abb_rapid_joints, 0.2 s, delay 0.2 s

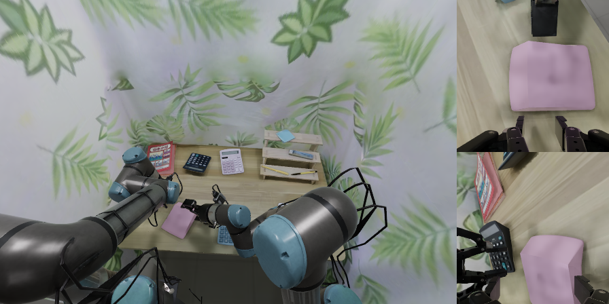R joints 124 -64 134 -205 -66 248, 329 212 84, 30 69 -65, -26 -60 -76, 88. L joints 82 -89 132 -129 -104 -72, 380 319 68, -10 -23 -97, -91 42 -1, 41. Camera -65 48 986, 63 0 -77, 3 -100 2
T_ROB_R: MoveAbsJ [124.1,-64.1,134.2,-205.0,-66.2,248.0], vmax, fine, tool0;
T_ROB_R: g_MoveTo 87.6;
T_ROB_L: MoveAbsJ [82.1,-89.4,132.1,-128.8,-104.2,-72.4], vmax, fine, tool0;
T_ROB_L: g_MoveTo 40.7;

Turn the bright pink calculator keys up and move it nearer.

T_ROB_R: MoveAbsJ [124.6,-63.4,133.7,-205.7,-66.6,249.1], vmax, fine, tool0;
T_ROB_L: MoveAbsJ [82.4,-89.0,132.3,-129.1,-104.2,-73.1], vmax, fine, tool0;
T_ROB_L: g_MoveTo 39.9;
